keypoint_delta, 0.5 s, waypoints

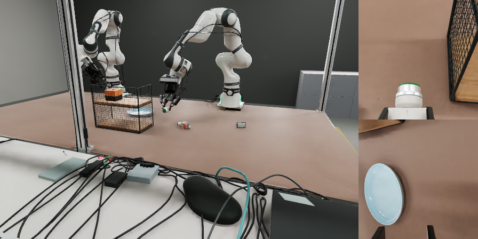R -555 269 1752, 60 76 -26, -70 65 30, 45. L -78 369 1446, -24 69 -69, -95 -1 32, 38. Camera 468, 0 29 96, 100 0 0

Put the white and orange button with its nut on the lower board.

R500500500497503501503497499 L368505563522478476449476497
